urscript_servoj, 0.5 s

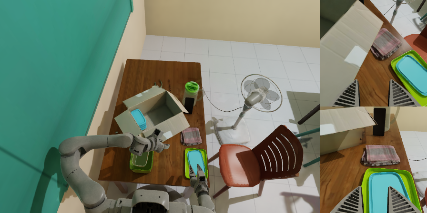R joints -115 -4 11 -154 7 -32 8, 344 -248 114, 83 9 -54, 10 -99 -1, 44. L joints -28 53 83 -137 -135 30 63, 445 -39 232, 42 -39 -82, -53 -84 14, 53. Camera -80 -32 1420, 57 3 -82, 7 -100 1
servoj([-2.0013, -0.0628, 0.1895, -2.6879, 0.1265, -0.5646, 0.1462]) # right
rq_move(162) # right
servoj([-0.4804, 0.9223, 1.4544, -2.3827, -2.3512, 0.5181, 1.1018]) # left
rq_move(143) # left

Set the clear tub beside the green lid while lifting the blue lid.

servoj([-1.9653, -0.0822, 0.1893, -2.6599, 0.1238, -0.6000, 0.1533]) # right
rq_move(187) # right
servoj([-0.7651, 1.0130, 1.8805, -2.5307, -2.3027, 0.2134, 1.1084]) # left
rq_move(178) # left
